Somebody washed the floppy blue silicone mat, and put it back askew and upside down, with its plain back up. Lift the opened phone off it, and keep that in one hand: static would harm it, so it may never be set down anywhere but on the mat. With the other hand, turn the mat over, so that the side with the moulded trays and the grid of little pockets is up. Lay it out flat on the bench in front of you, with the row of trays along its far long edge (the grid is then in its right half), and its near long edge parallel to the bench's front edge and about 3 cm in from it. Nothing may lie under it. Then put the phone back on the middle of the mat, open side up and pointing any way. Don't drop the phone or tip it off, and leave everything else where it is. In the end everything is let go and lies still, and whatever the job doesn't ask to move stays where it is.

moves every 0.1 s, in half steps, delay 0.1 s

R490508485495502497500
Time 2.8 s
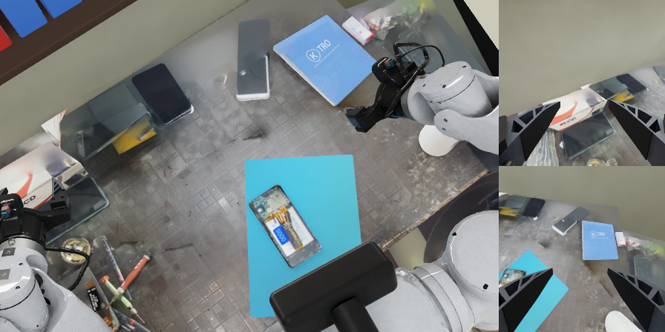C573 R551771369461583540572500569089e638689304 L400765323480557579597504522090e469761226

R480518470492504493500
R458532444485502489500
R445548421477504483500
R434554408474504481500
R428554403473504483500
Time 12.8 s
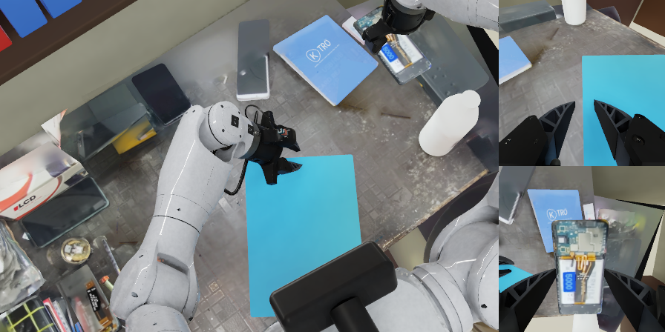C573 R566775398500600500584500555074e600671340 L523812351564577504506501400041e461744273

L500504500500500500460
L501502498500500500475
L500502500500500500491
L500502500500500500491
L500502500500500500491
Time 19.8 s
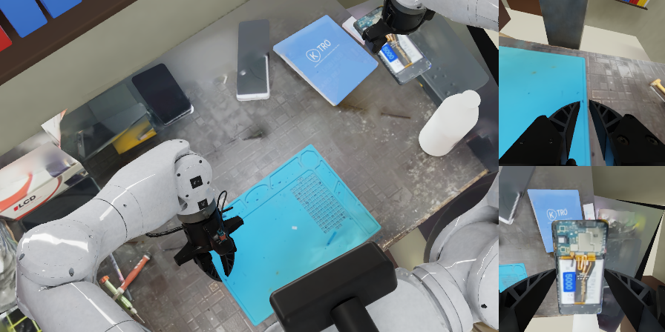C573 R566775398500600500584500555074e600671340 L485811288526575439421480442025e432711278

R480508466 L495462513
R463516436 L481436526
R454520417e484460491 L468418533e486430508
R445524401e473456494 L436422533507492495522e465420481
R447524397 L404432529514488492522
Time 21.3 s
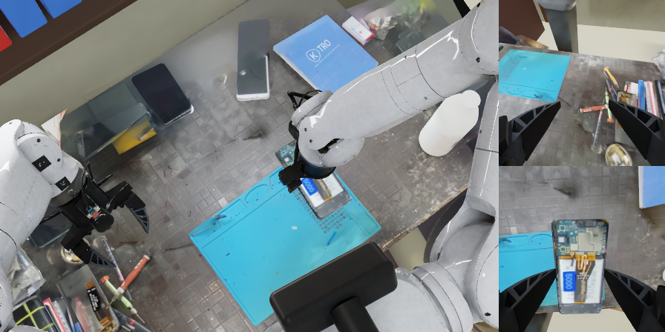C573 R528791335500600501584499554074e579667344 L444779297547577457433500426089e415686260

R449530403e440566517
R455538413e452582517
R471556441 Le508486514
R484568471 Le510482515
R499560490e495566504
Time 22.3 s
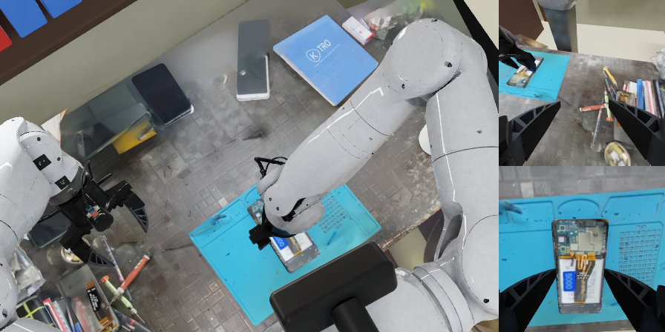C573 R515811312500600500584500555074e561694348 L443779298546577457432499426089e417682262

Re509508500 Le506492510
hold
hold
hold
hold
hold
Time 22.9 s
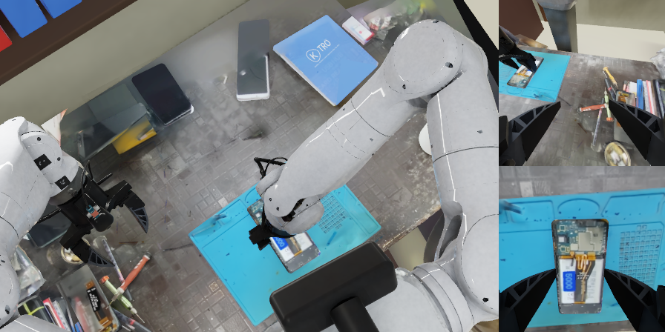C573 R515811312500600501583500555074e562695348 L443779298547577457432499426089e417681263

R503502499500500500516
R503502499500500500516
R503500499500500500511
hold
hold
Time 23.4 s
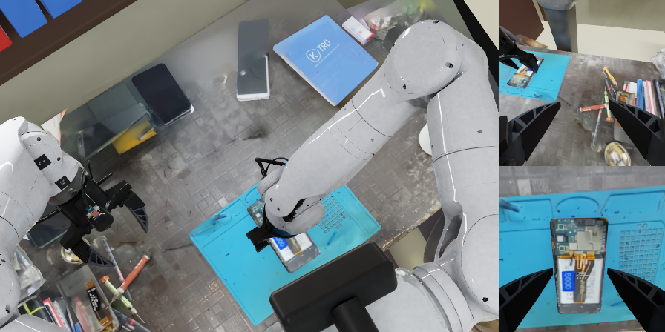C573 R515812312500600500584500555089e562694348 L443779298547577457432500426089e418681263

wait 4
R499480502
R499460502
R503436511
R510422519e563466503
R527434554e594472500
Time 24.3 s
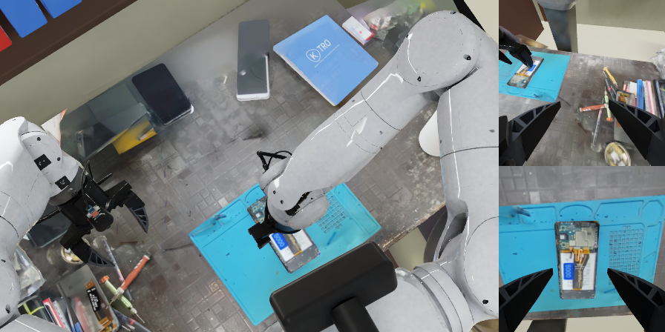C573 R516802313501600500583499555089e568689348 L443779298547577457432500426089e418681263

R544452582
R558464606
R561472607
R563474613
R563474613e586498468
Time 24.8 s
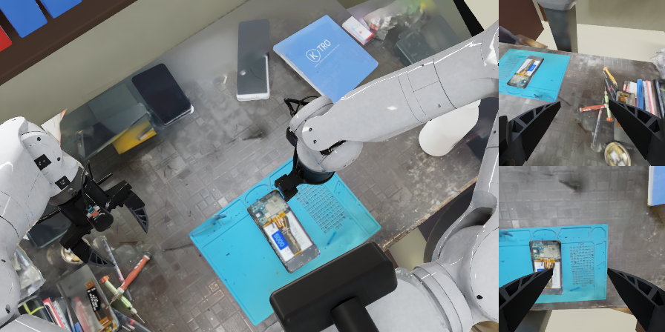C573 R529791335500600500582500557089e592682345 L443779298547577457432500426089e418681263

R560476607e572506469
R555478599
R537484573
R527490550
R512494523
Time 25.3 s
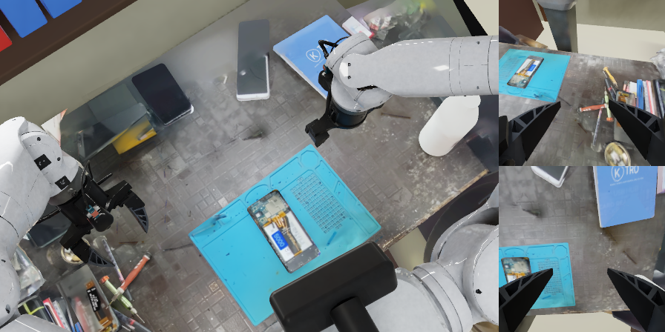C573 R542786357500600500583500556089e606681339 L443779298547577457432500426089e418681263

R504498509
hold
hold
hold
hold
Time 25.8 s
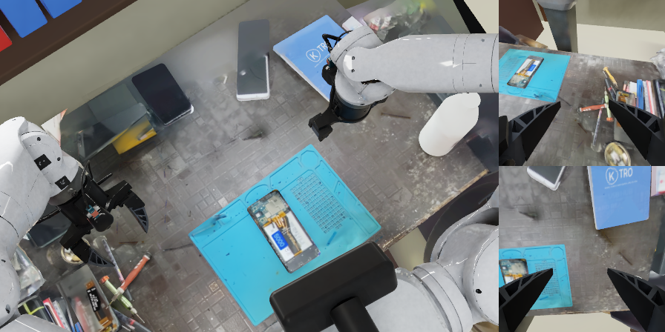C573 R543785359500600501583500555089e607681339 L443779298547577457432500426089e418681263

hold
hold
hold
hold
hold
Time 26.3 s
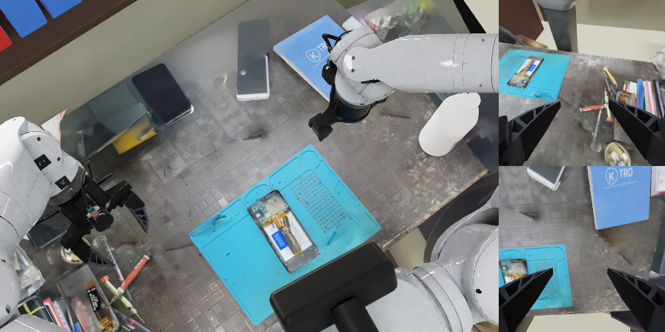C573 R543785359500600501583500555089e607681339 L443779298547577457432500426089e418681263

hold
hold
hold
hold
hold
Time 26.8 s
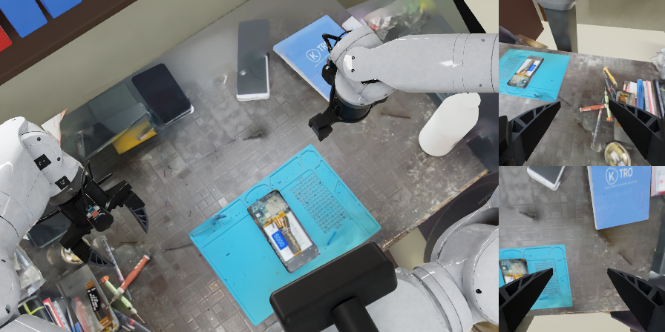C573 R543785359500600501583500555089e607681339 L443779298547577457432500426089e418681263

done
